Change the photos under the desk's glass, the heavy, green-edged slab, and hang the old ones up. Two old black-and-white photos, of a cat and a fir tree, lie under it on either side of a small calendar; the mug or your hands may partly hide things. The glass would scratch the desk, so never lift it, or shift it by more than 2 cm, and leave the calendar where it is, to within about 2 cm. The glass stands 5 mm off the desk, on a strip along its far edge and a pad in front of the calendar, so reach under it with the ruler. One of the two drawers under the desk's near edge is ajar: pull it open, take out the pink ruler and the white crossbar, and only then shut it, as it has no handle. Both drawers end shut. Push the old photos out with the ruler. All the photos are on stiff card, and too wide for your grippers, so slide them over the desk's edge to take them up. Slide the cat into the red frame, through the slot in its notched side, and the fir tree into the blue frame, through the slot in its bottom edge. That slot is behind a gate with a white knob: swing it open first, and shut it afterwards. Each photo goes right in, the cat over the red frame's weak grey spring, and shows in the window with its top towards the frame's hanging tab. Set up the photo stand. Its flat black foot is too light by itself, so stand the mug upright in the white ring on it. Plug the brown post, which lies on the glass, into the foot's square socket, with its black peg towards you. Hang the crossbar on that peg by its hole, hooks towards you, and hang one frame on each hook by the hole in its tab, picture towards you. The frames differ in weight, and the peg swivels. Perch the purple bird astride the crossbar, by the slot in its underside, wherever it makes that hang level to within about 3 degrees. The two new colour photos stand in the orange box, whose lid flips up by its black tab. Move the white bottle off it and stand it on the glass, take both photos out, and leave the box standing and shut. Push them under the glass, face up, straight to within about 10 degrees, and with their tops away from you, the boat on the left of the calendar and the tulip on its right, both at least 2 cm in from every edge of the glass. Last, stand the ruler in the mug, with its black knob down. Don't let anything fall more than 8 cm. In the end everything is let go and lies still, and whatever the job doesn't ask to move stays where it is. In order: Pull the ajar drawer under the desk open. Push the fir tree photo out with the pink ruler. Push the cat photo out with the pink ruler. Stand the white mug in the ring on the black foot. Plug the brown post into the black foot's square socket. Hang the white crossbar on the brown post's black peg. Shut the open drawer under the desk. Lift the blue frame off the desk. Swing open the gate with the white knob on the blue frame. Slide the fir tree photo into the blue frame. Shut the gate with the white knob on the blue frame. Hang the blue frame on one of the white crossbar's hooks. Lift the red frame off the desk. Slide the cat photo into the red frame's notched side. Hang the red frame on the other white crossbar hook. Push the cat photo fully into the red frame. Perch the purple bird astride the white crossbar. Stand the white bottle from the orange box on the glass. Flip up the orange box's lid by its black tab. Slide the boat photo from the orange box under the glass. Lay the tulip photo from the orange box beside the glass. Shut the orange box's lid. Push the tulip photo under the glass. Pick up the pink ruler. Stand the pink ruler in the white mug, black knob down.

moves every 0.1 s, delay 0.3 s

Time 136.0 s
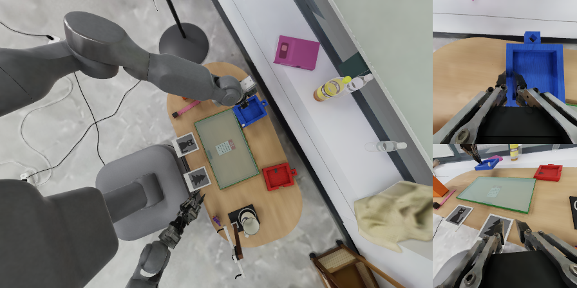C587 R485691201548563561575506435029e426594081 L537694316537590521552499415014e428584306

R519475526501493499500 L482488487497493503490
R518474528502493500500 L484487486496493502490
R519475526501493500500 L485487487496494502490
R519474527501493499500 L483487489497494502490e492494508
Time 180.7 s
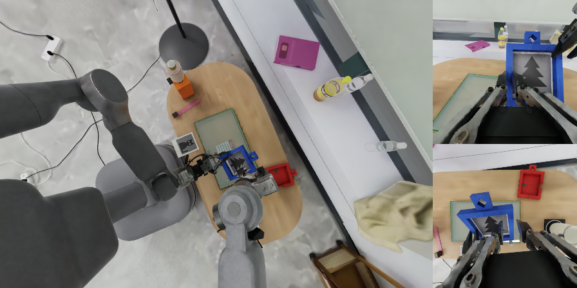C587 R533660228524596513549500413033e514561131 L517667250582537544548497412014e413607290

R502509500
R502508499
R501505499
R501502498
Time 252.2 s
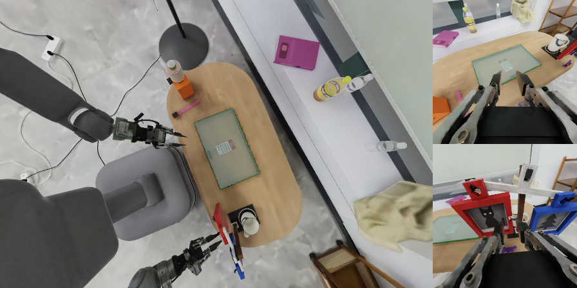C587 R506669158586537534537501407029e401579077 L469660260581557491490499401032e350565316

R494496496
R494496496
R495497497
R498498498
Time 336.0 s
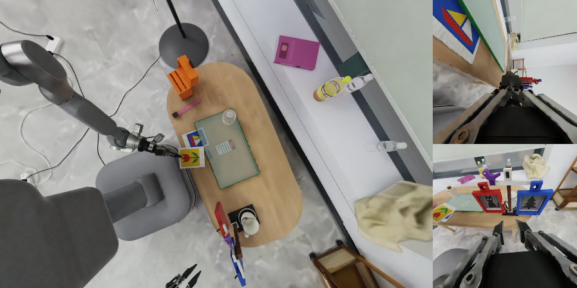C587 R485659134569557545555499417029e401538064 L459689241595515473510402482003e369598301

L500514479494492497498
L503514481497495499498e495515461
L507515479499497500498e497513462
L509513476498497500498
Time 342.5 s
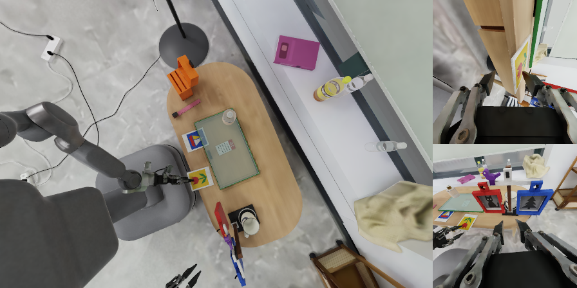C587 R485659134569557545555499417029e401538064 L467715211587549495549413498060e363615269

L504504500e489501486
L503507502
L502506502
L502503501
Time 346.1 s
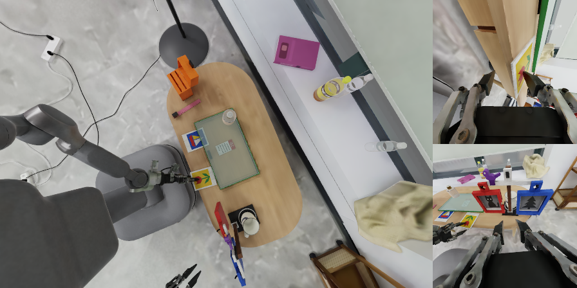C587 R485659134569557545555499417029e401538064 L474717213584554493554416497062e363616266

L504493504
L492493498
L485495493e483496491
L482498490e481496488
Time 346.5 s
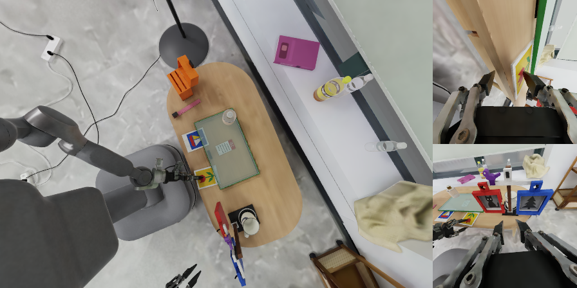C587 R485659134569557545555499417029e401538064 L479716215584554494554416498062e363616264

L490499495
L495498496
L495497496
L493498495
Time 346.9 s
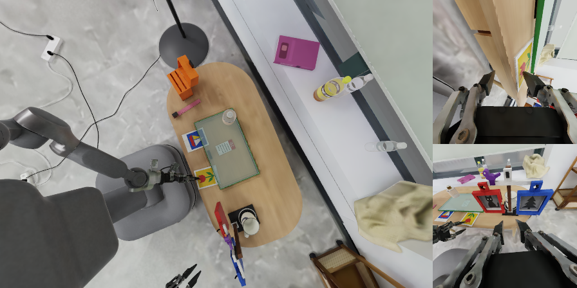C587 R485659134569557545555499417029e401538064 L473715214584555494555416497062e358615263

L494498495e490498491
L494498496e489498490
L494499496
L495498496
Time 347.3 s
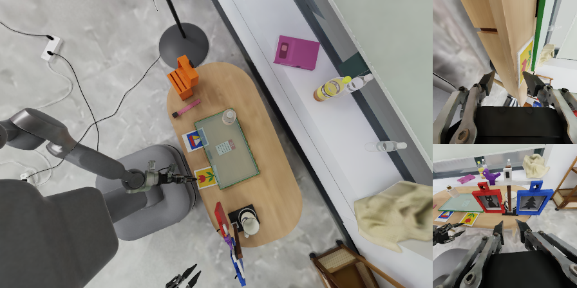C587 R485659134569557545555499417029e401538064 L470715212584554494554416497062e356614262

L498497497
L500498498
L502498499e498500495
L501498499
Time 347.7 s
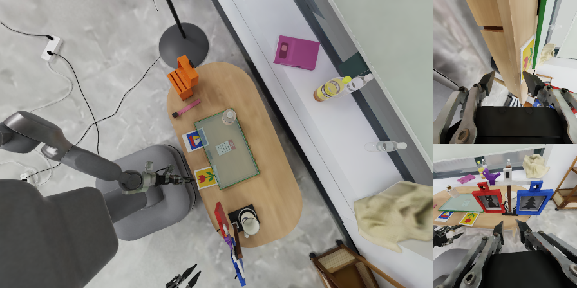C587 R485659134569557545555499417029e401538064 L467715211584555494555416497062e353613259

L501499499
L502499499
L502499499
L502499498
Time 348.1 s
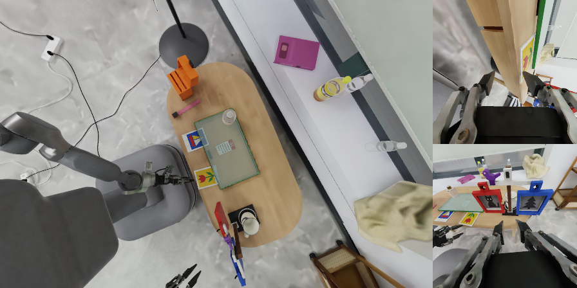C587 R485659134569557545555499417029e401538064 L467715211584554494554416497062e352613259

L502498498
L502498499
L502499499
L502499499
L502499499
L502499499
L502499499
L502499499
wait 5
L492487497500500500460
L484474494500500500460
L488469507502506501469
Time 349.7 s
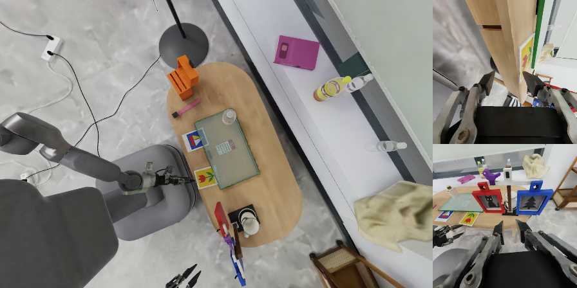C587 R485659134569557545555499417029e401538064 L468714211584554494554416498062e351613259

L497470521505513502487e486479541
L506474535507515500500e494479546
L507479534505514500500
L504488524504510500500
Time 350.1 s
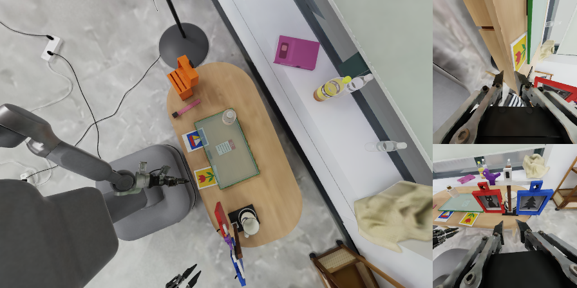C587 R485659134569557545555499417029e401538064 L463706212582556490556417492023e347608266

L506487526505511500500
L502487526505515502500
L505489527505510500500
L506487524505510500500
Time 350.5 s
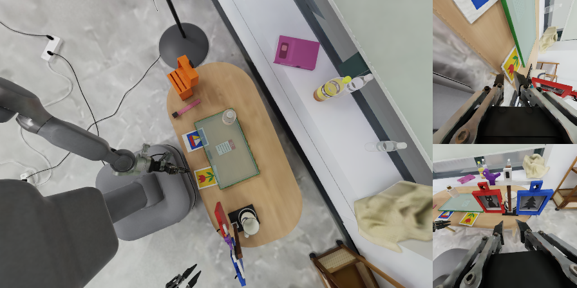C587 R485659134569557545555499417029e401538064 L464700224579558479553419475021e346601282

L501488525505514501500
L505489528505510500500
L505489526505511500500
L502487526505515501500e506480522
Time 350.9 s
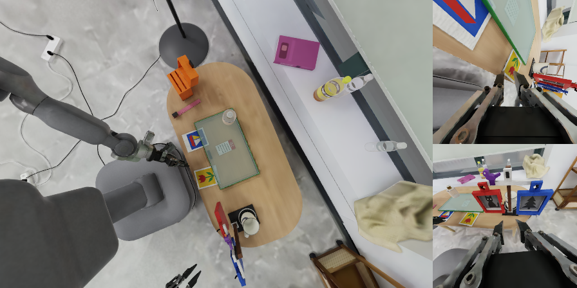C587 R485659134569557545555499417029e401538064 L465696234573562469549422460021e349594295

L504490528505510501500e504484516
L506489526505510500500
L502488527505514501500
L504490528505510500500
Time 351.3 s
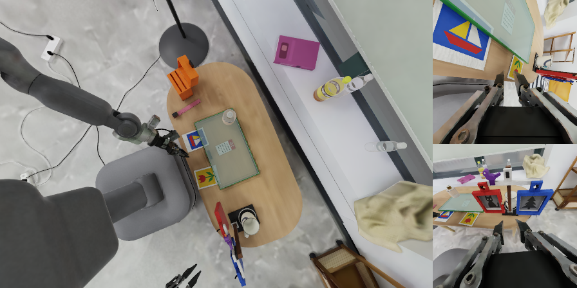C587 R485659134569557545555499417029e401538064 L466692245566565462542426447021e352586305

L504491528506510501500
L500491528506514502500
L505491529505510500500
L504492529505510501500
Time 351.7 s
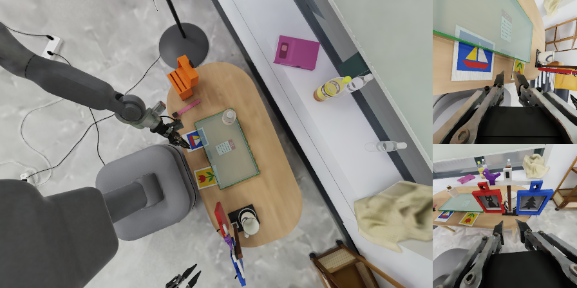C587 R485659134569557545555499417029e401538064 L466688255558568456533431436021e356580311

L501491530506514502500
L505491530506509500500
L504492529505509501500
L500491530505514502500
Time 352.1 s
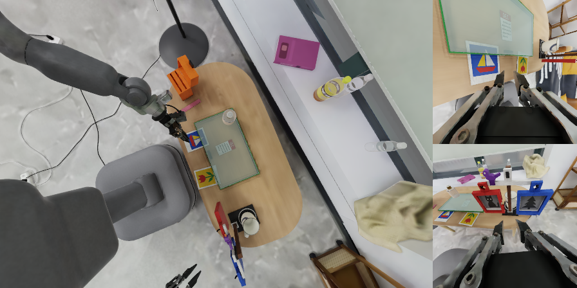C587 R485659134569557545555499417029e401538064 L467684264547573450521436426021e359576315

L504491530505510500500
L503492529506509501500e516486511
L499492530506514502500e521485513
L504491529505510501500
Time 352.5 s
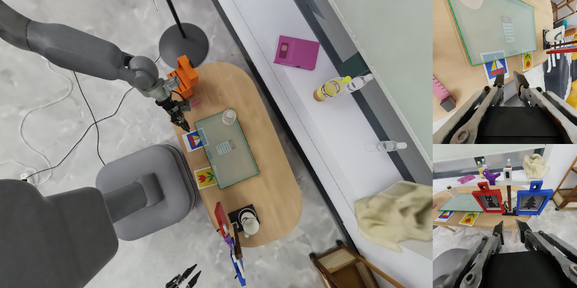C587 R485659134569557545555499417029e401538064 L468680276538577449509442419021e364572319

L504492530505509501500
L499491531506514502500
L504492527505509501500
L503492529505510501500
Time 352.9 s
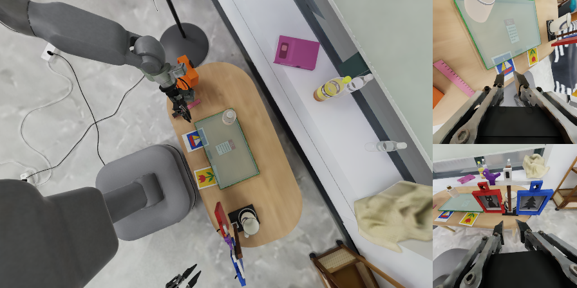C587 R485659134569557545555499417029e401538064 L468677286528581449496447415021e371568323

L499492531506514502500
L505491527505509501500
L505491525505510501500
L500492530506514502500
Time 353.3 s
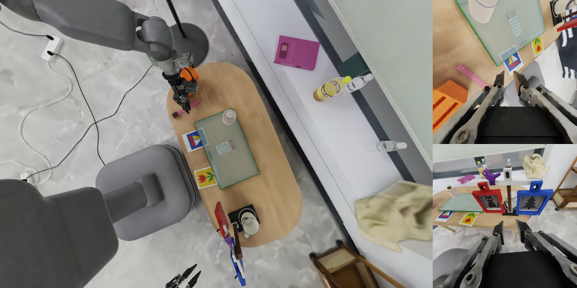C587 R485659134569557545555499417029e401538064 L468673297517585450481453414021e378563326

L505491525504509500500
L504491527504509500500
L500491531506514502500e523486503
L504492525505510501500e520487503
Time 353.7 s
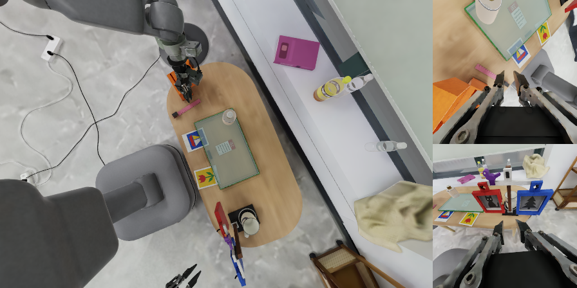C587 R485659134569557545555499417029e401538064 L469669308508589455467459415021e386560328

L503492527505510501500
L499491531506514502500
L503491525504510501500
L504491525504510501500
